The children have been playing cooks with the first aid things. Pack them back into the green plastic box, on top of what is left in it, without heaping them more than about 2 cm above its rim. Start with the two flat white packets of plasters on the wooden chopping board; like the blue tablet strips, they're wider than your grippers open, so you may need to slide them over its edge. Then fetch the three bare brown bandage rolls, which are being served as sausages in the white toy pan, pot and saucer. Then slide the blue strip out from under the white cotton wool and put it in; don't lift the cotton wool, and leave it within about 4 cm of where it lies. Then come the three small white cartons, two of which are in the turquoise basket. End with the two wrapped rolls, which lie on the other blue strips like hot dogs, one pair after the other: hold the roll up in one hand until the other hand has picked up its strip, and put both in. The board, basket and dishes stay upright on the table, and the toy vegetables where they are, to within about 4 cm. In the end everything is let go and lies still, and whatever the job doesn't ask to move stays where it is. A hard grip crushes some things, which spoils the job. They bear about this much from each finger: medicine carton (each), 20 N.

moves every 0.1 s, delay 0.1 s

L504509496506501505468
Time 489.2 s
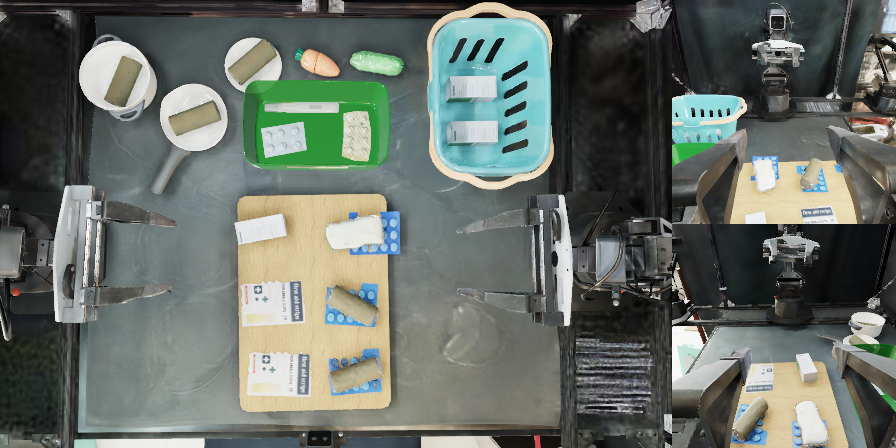C588 R543644245400499498498499600063 L460641245600497496495495400063

L507518493512503509468
L510522490515504512480
L510521491516505512500
L511518491517505511500
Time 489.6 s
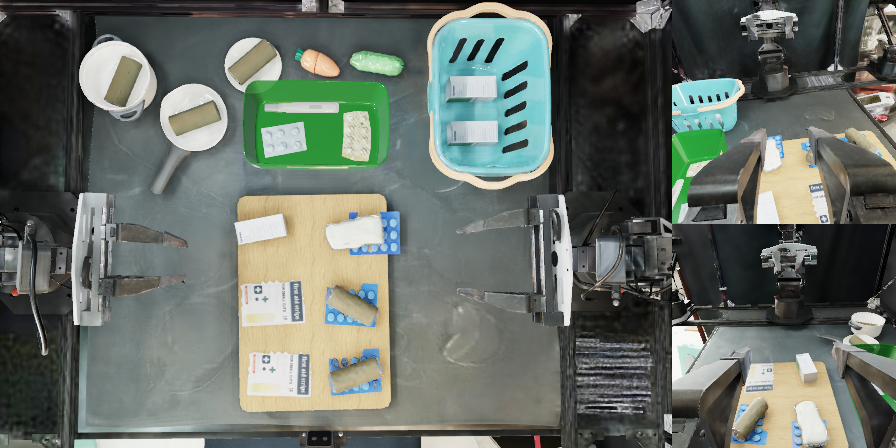C588 R543644245400499498498499600063 L462650242599513492490510401031

L511515491517506511500
L512515490517507511500
L512515490516507511500
L512514491516507510500
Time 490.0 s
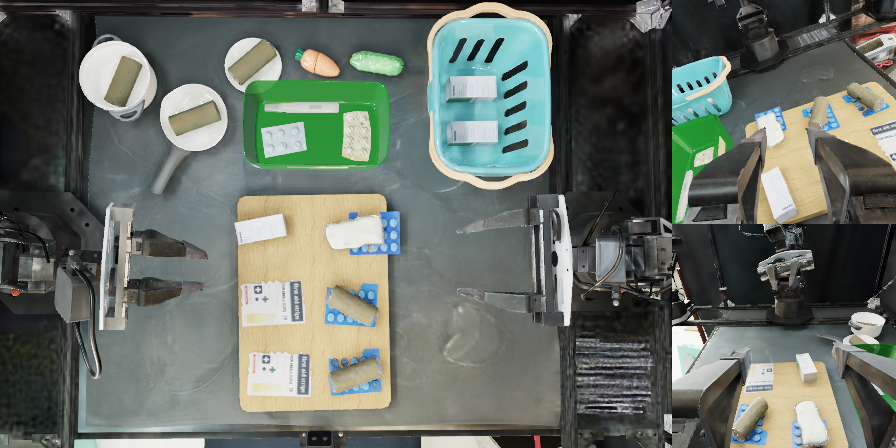C588 R543644245400499498498499600063 L466660239594531488479528406031

L512514492516508510500
L512513491516509510500
L512514491515509510500
L512514491513509510500
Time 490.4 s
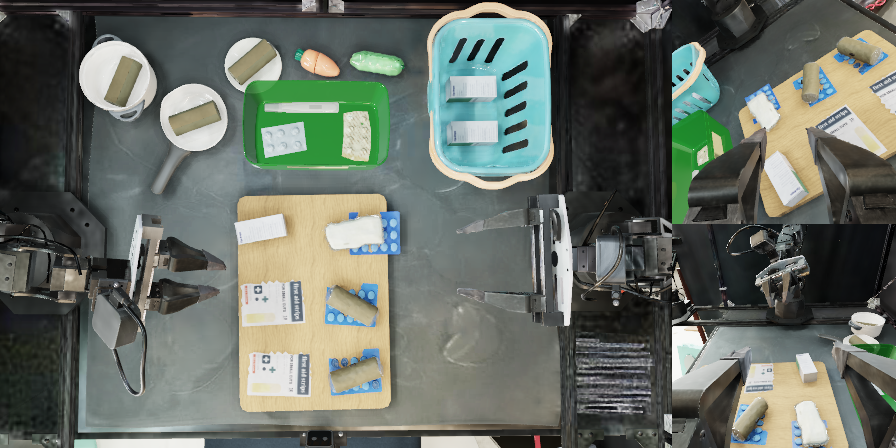C588 R543644245400499498498499600063 L468668236586548486463543418031

L512513491513509509500
L512512490512509509500
L513512490513510509500
L513512491514511509500
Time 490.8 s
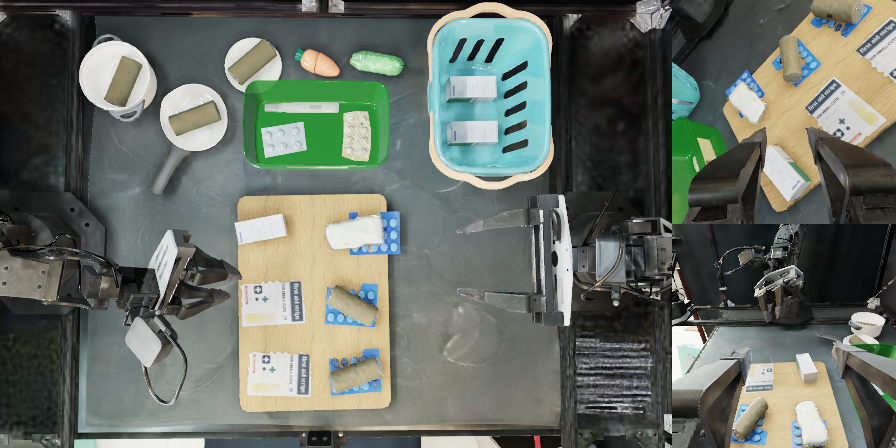C588 R543644245400499498498499600063 L471677233576563486446550432031

L513512491514511509500
L513512491513511509500
L513512490513511508500
L513512491513511508500
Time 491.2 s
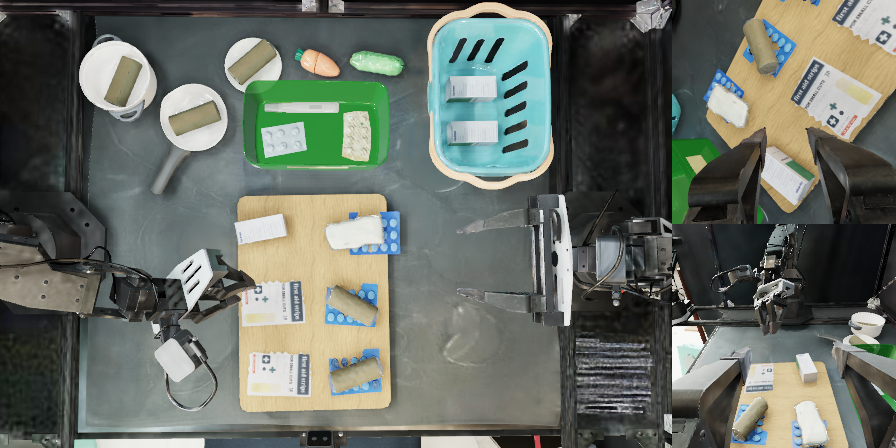C588 R543644245400499498498499600063 L474685231564576488430551450031

L513513491513512508500
L514513490513513508500
L514512490513513507500
L514510491512511506500
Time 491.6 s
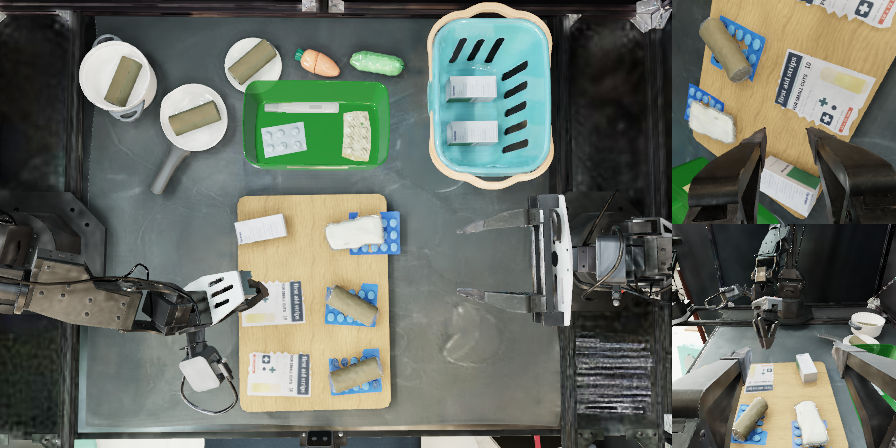C588 R543644245400499498498499600063 L477693228551585492417548472031

L512507492510510505500
L511504494508508504500
L509498496505505501500
L509496496503504500500
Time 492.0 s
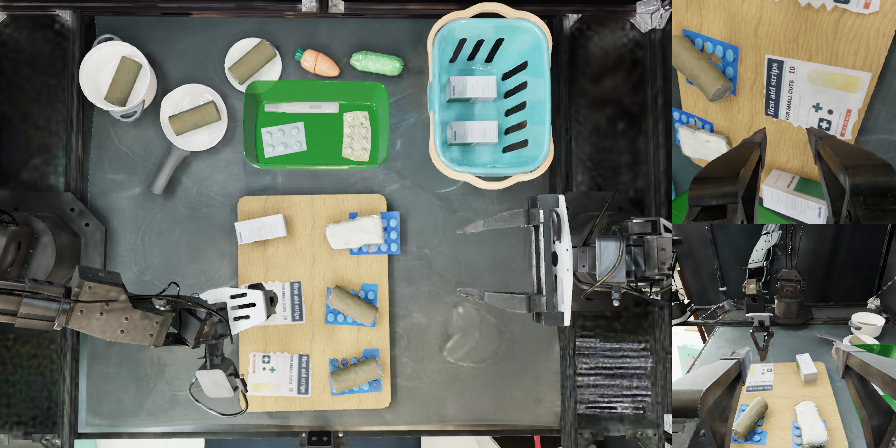C588 R543644245400499498498499600063 L478698227543590497410543487031

L509495495503504500500
L509497495503504500500
L509496495503504500500
L509496495504504500500
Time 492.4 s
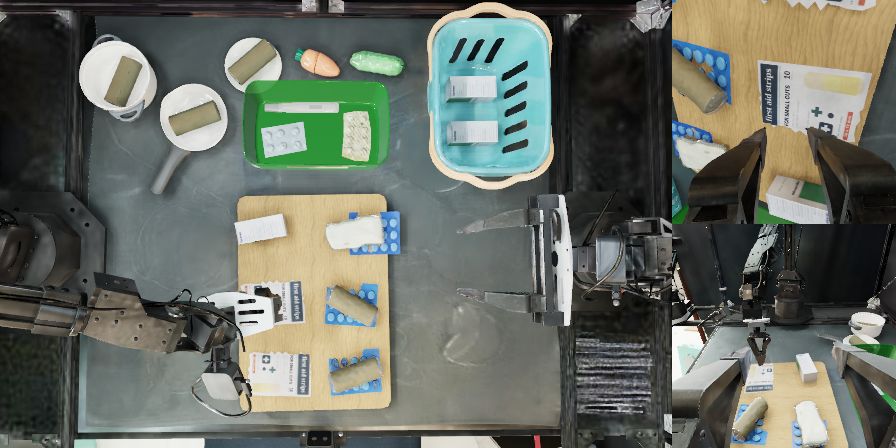C588 R543644245400499498498499600063 L480701226540592499408540494031

L509495496504504500500
L508493496502502498500
L506491497
L506489498499500497500
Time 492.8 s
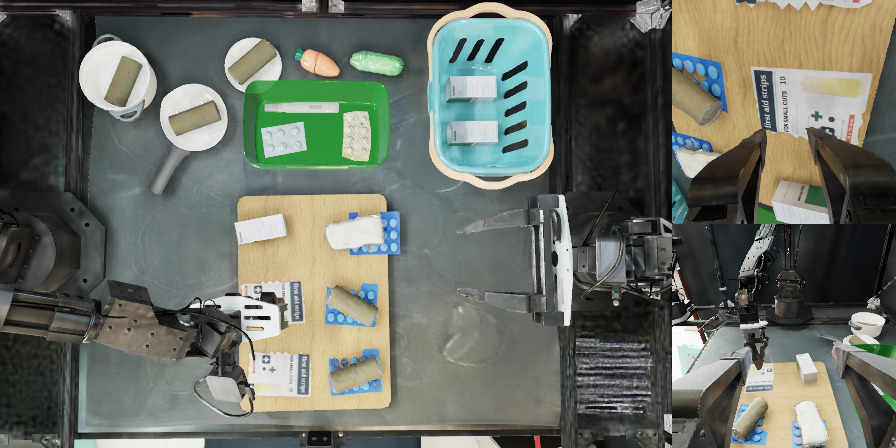C588 R543644245400499498498499600063 L480702226537593502407538500031

L506489498498499497500
L506489498498499497500
L506489498498499497500
L505490499499499497500
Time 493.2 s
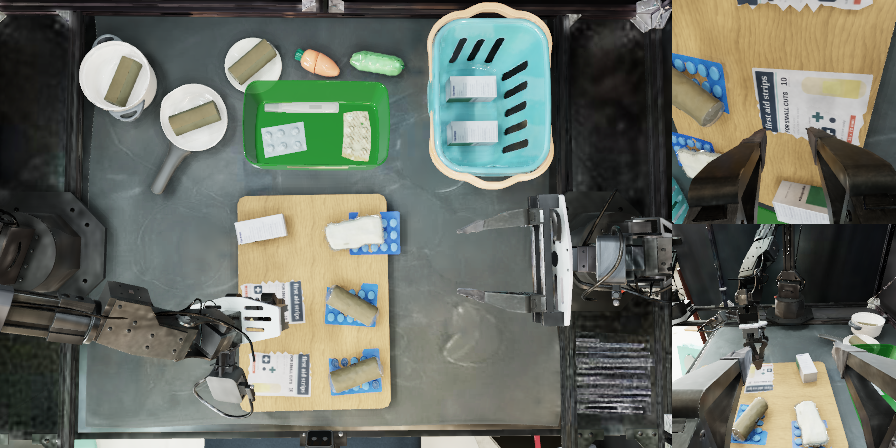C588 R543644245400499498498499600063 L481702225538593502407538500031

L504491499
L503493500
L501496500
hold
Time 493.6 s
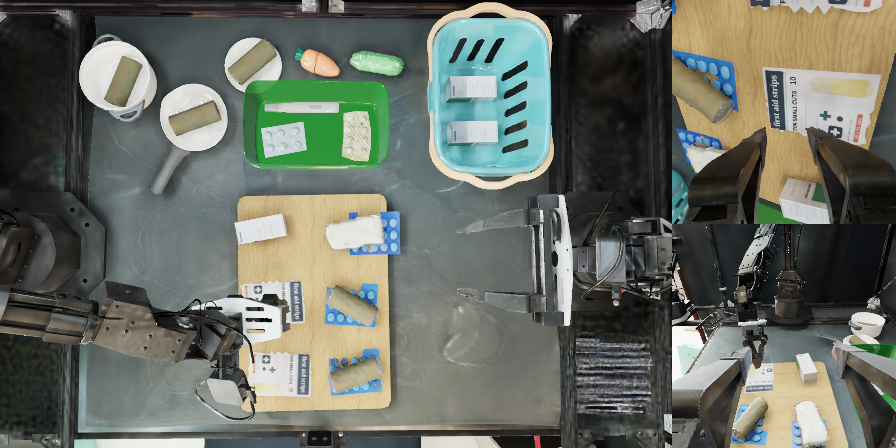C588 R543644245400499498498499600063 L482700225540592501408540499031

hold
hold
hold
L514504500500500501470
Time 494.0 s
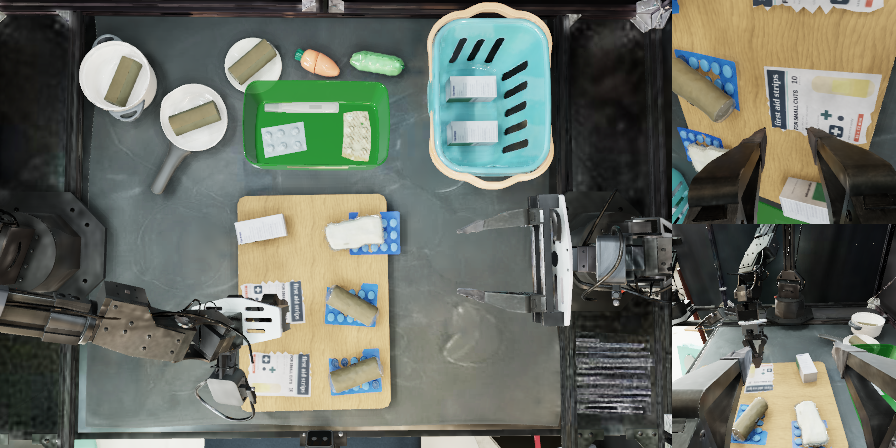C588 R543644245400499498498499600063 L482700225540592501408540499031

L529507499500500500469
L528510500500500501483
L526519502
L526528501
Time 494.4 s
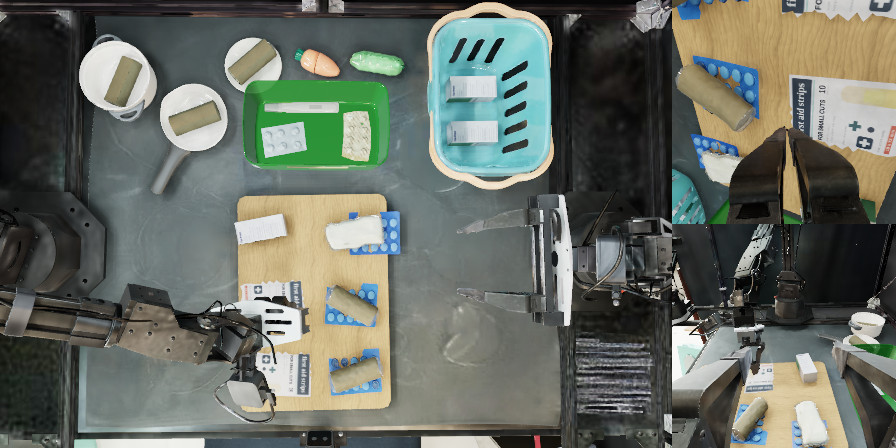C588 R543644245400499498498499600063 L491701224541591501409541498000

L518523502
L508518502
L502515502
L500517502
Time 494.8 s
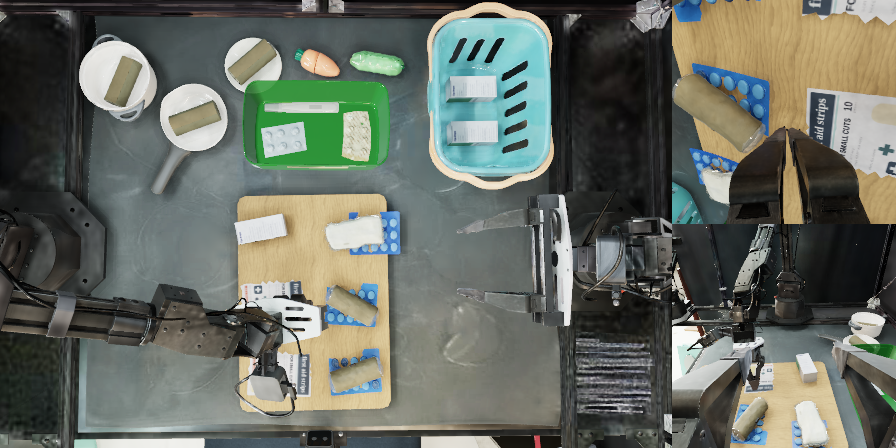C588 R543644245400499498498499600063 L495707224541591501409541499000

L499518502
L497520503
L496521504
L490517504
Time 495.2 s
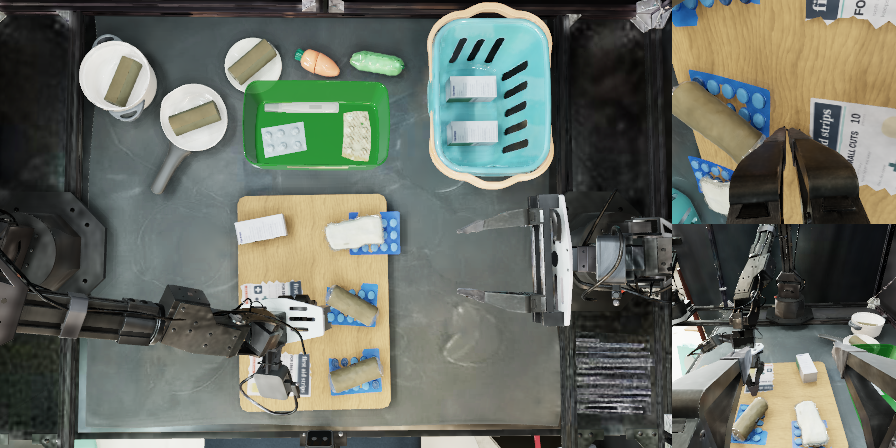C588 R543644245400499498498499600063 L497710223542591500409542499000

L484513504
L479511504501499503500
L477511504501500503500
L476511503501500503500
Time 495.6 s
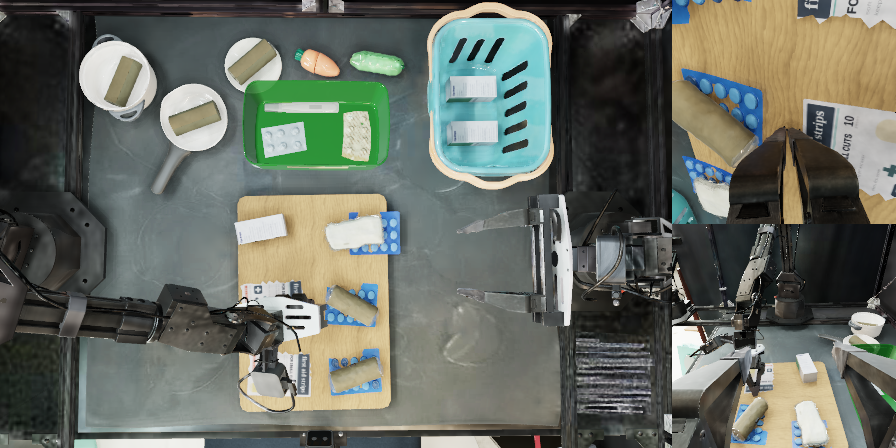C588 R543644245400499498498499600063 L494711224543590500410543498000

L475510502501500504500
L475511501501500504500
L475510501501500504500
L475510501501501504500
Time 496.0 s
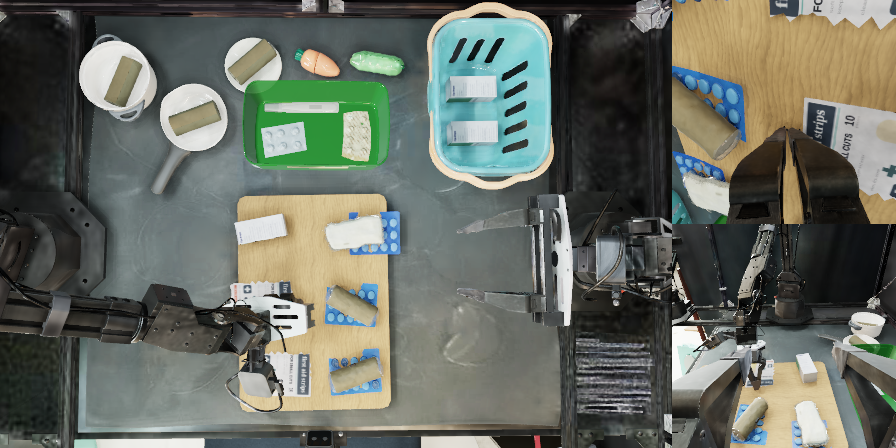C588 R543644245400499498498499600063 L490711224543590500410543497000

L475510502501501503500
L482497502501500503500
L489483502501500503500
L479484501501500498500
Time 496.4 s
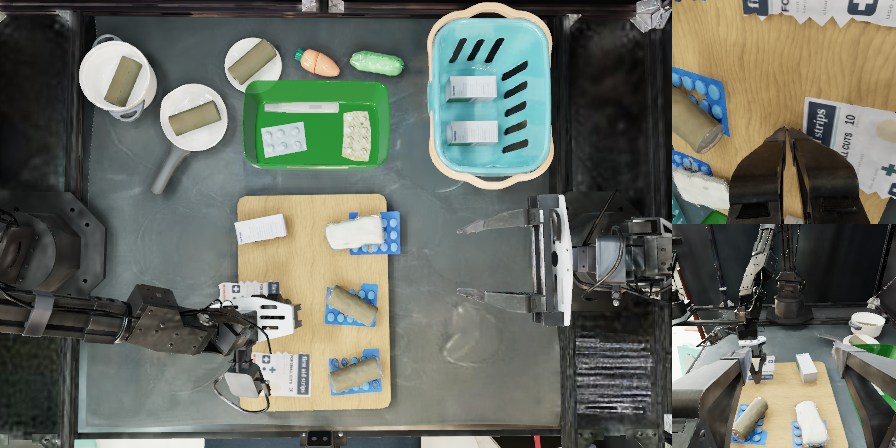C588 R543644245400499498498499600063 L485709224541591501409541498000

L468488500501500491500
L461497498501502489500
L458502497502504488500
L457506499503504489500
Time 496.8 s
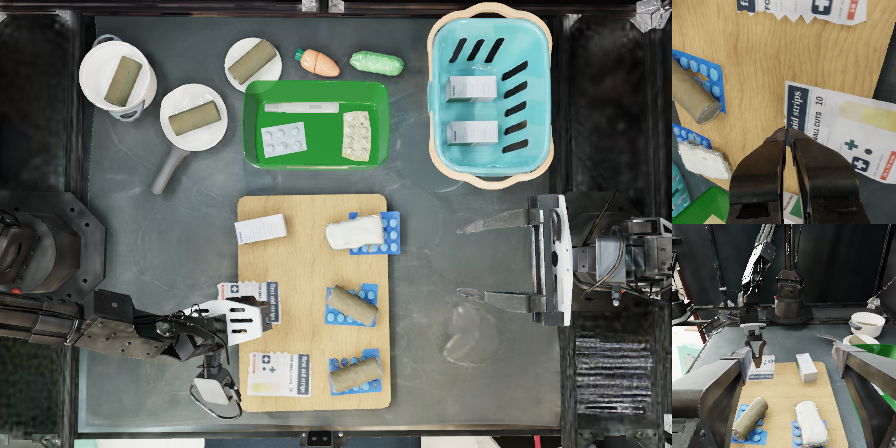C588 R543644245400499498498499600063 L475705224553585502416553493000

L459508500504505490500
L466508500505506492500
L472507502505505494500
L475508504505503495500
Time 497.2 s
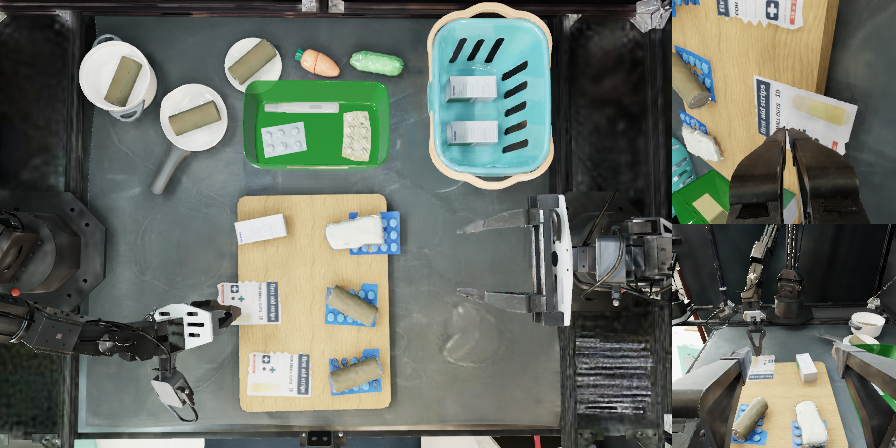C588 R543644245400499498498499600063 L464705222564577501423564495000

L478508505504502496500
L481508505504502497500
L484507505504501498500
L485507505503501499500
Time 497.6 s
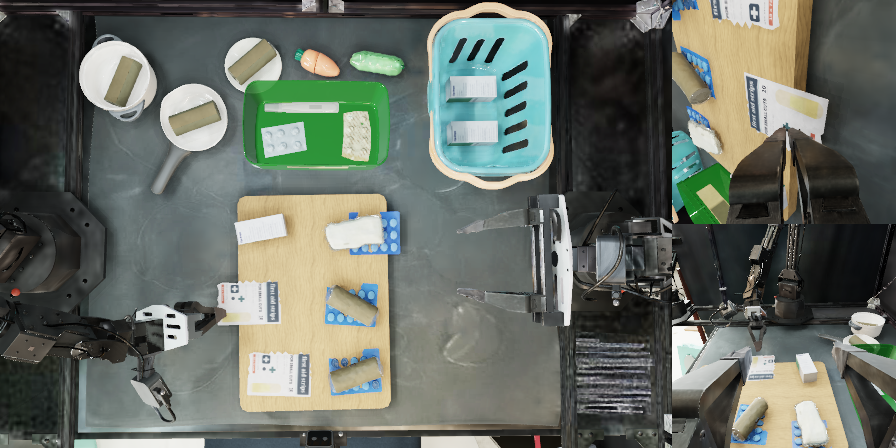C588 R543644245400499498498499600063 L459706222568573501427568497000

L485508505503501499500
L486508506
L486508506503500499500
L489507507
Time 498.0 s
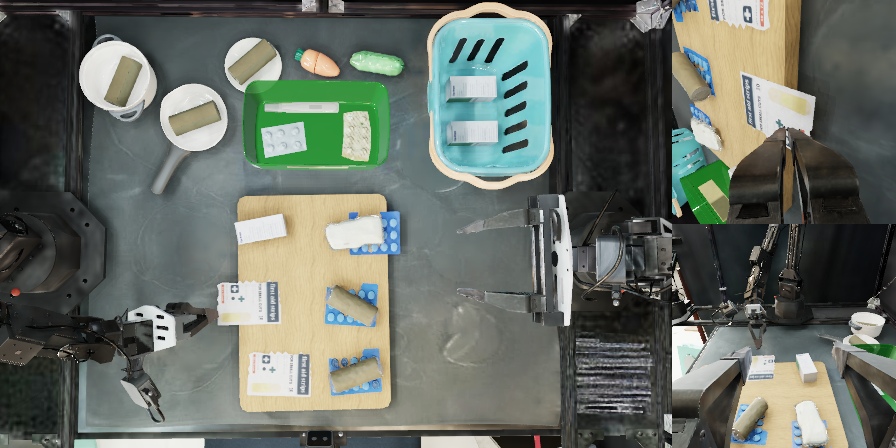C588 R543644245400499498498499600063 L456706221571571501429571497000

L492507507503500501500
L494507507503500502500
L494508507503500502500
L494508507503501502500
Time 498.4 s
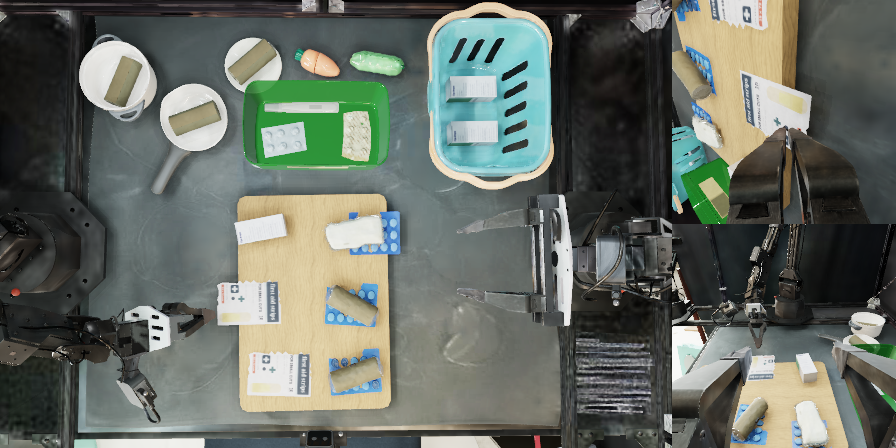C588 R543644245400499498498499600063 L455706221571570501430571497000

L494508507503501502500
L496507506503500502500
L497505504
L498503503
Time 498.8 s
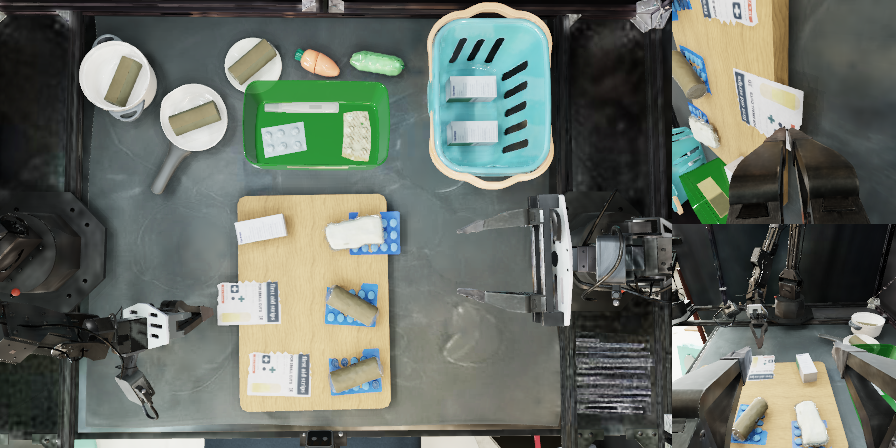C588 R543644245400499498498499600063 L454707223570571502429570499000

L499501501
hold
hold
hold
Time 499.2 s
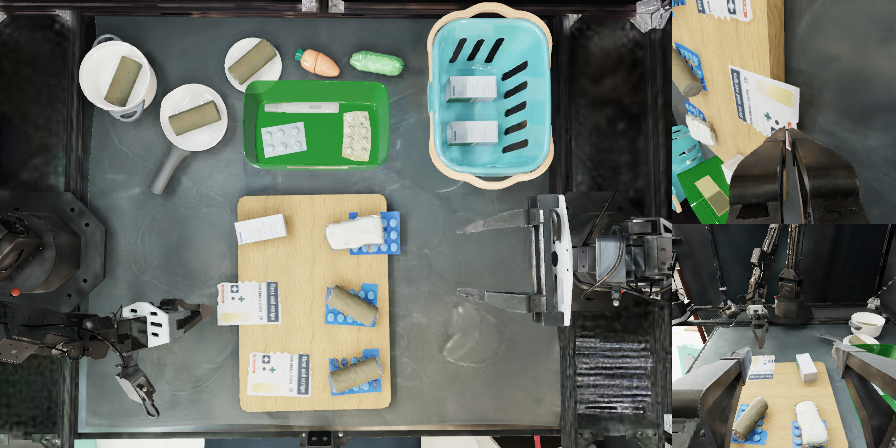C588 R543644245400499498498499600063 L454708223570571503429570499000

hold
L498508501500501500533
L496515502500502500533
L496513502500502500524
L503509502500502500505
L509507502
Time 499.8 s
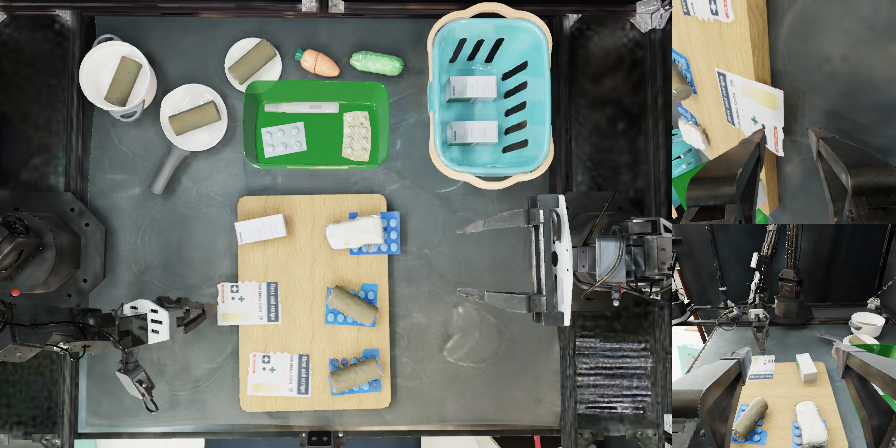C588 R543644245400499498498499600063 L453712223570571501429570501033

L511506504
L511502501
L512499498
L511499499
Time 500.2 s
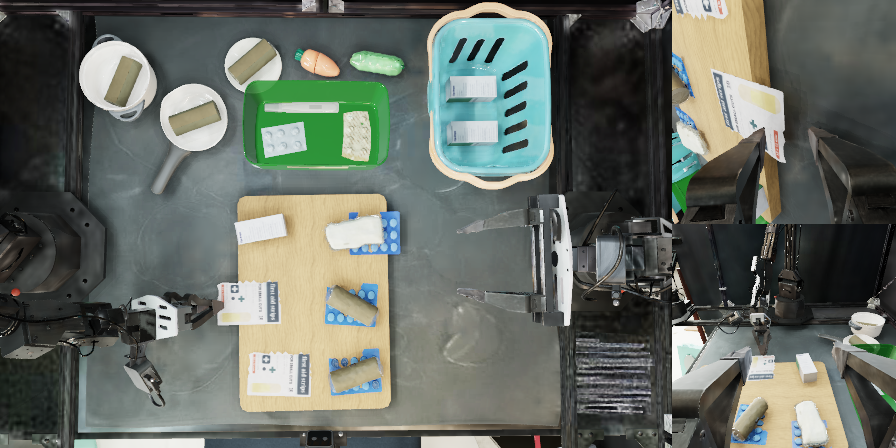C588 R543644245400499498498499600063 L456713225570571501429570503032

L512499499
L512499499
L509499498
L506499498
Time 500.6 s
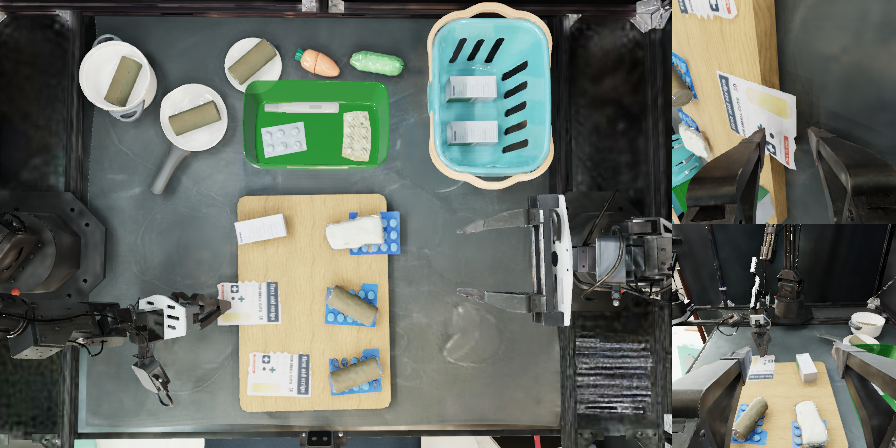C588 R543644245400499498498499600063 L459713225570571501429570503032

L504499498
L503499499
L503499499
L503499499
L503499499
L502499499
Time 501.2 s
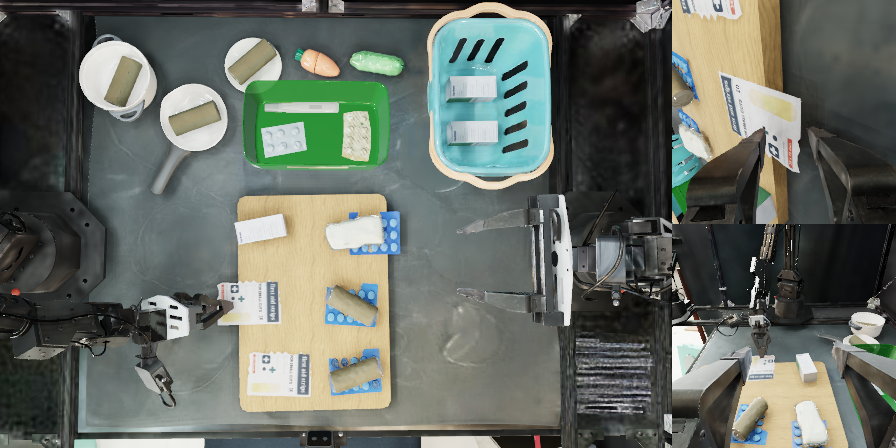C588 R543644245400499498498499600063 L459713224570571501429570501032

hold
hold
hold
L500500500500500500468
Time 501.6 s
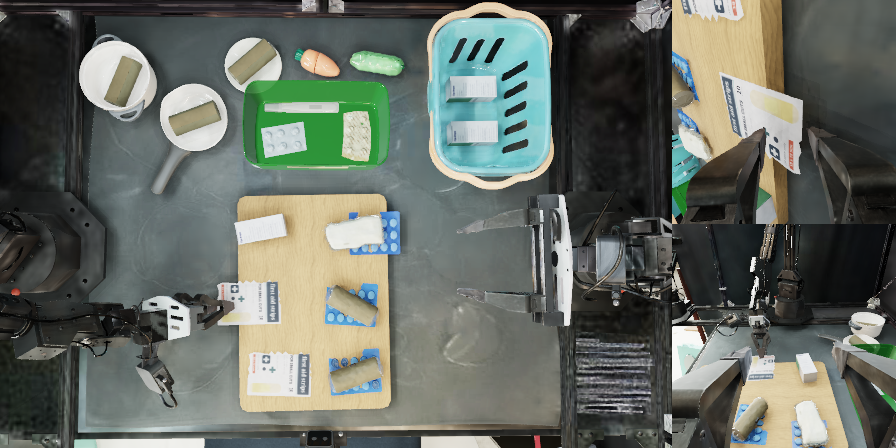C588 R543644245400499498498499600063 L459713224570572501428570501032

L500500500500500500468
L501499500500500499482
L500500500500500500490
L500500500500501500490
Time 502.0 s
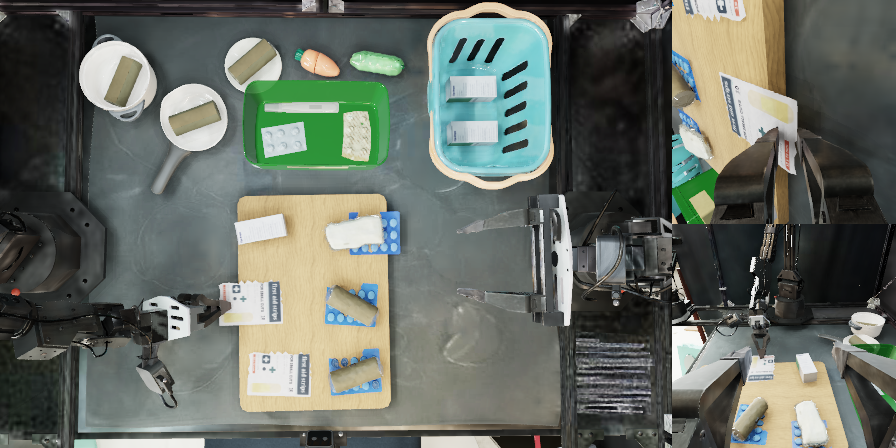C588 R543644245400499498498499600063 L460713224570571501429570501011

L500500500500501500490
L500492500
L501485500
L502476500
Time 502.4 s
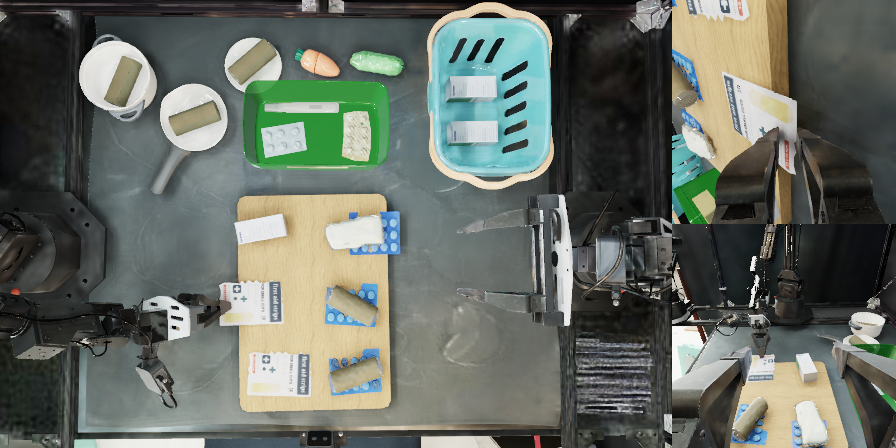C588 R543644245400499498498499600063 L460711224570571501429570502009

L503471500499499500492
L505463500499499500494
L506458499
L506456499497498500500
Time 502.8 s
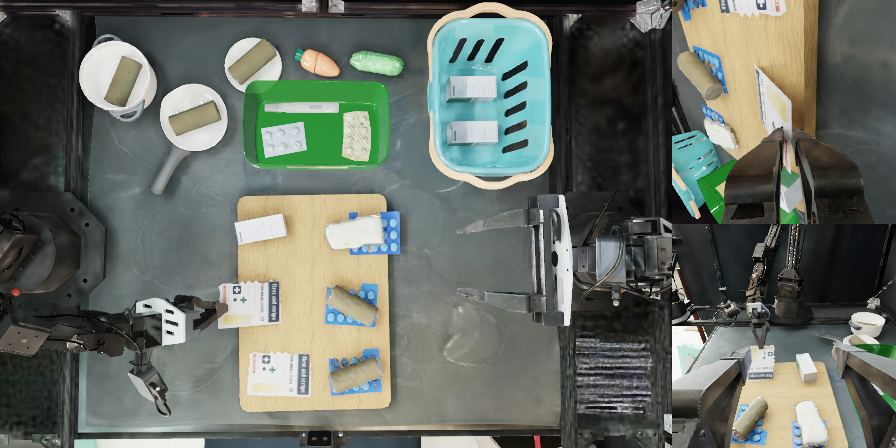C588 R543644245400499498498499600063 L461699225570571501429570506002

L506456499496497500500
L505470499496497499500
L504484498497498499500
L503494498
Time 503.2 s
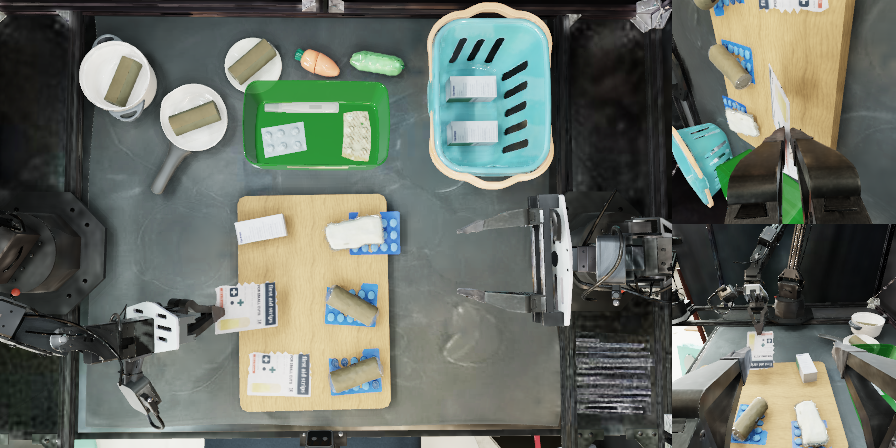C588 R543644245400499498498499600063 L463690224570572501428569502001

L502495498
L503495498
L503495498
L502497499
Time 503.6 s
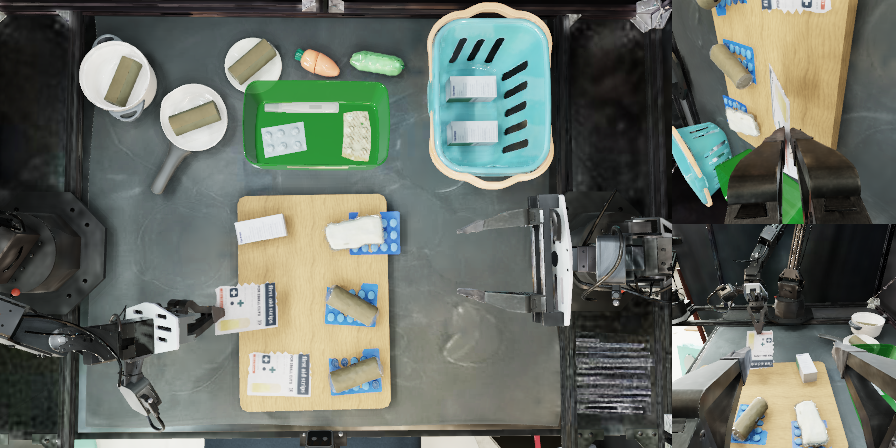C588 R543644245400499498498499600063 L463689224570572501428570501001

L501497499
hold
hold
hold
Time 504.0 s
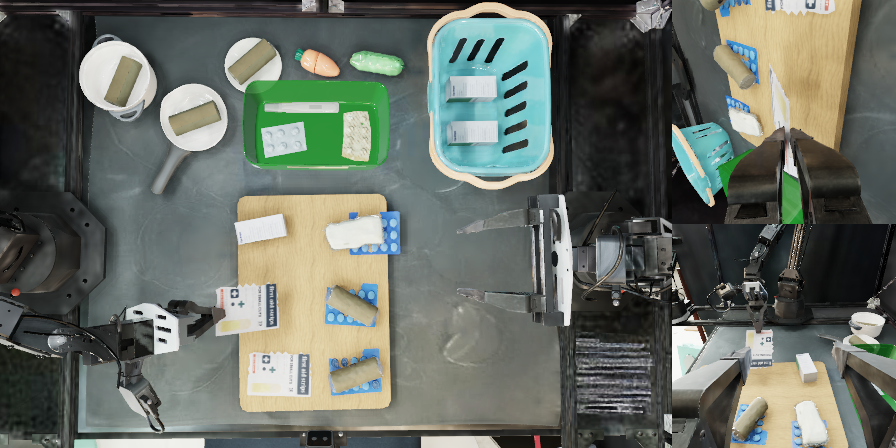C588 R543644245400499498498499600063 L463688224570571501429570502001

hold
L506490511499500501500
L513481523
L517479534498498502500
L518482536497497502500
L518484534497497502500
